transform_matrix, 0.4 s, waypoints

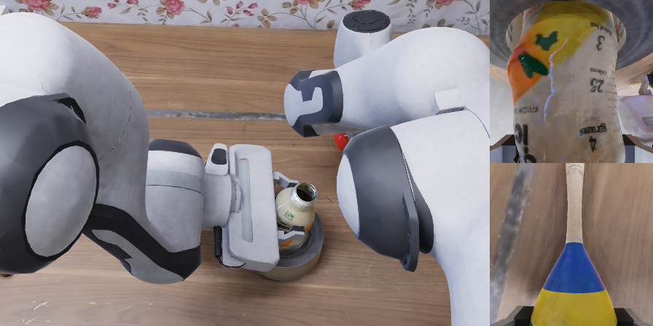R 692 -197 34, 1 -8 -100, -98 -18 1, 54. L 480 -79 119, 8 -96 -26, 100 8 4, 66. Camera 26 -19 863, 59 2 -81, 4 -100 0
right matrix: 0.177 -0.984 0.009 0.692 -0.981 -0.177 -0.080 -0.197 0.080 0.005 -0.997 0.034; gripper: 0.054
left matrix: 0.020 0.996 0.084 0.480 0.267 0.076 -0.961 -0.079 -0.963 0.041 -0.265 0.119; gripper: 0.066

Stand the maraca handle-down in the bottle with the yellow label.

right matrix: 0.125 -0.992 -0.001 0.676 -0.956 -0.121 0.267 -0.192 -0.265 -0.032 -0.964 0.174; gripper: 0.048
left matrix: 0.020 0.996 0.084 0.480 0.268 0.076 -0.960 -0.079 -0.963 0.042 -0.266 0.119; gripper: 0.060
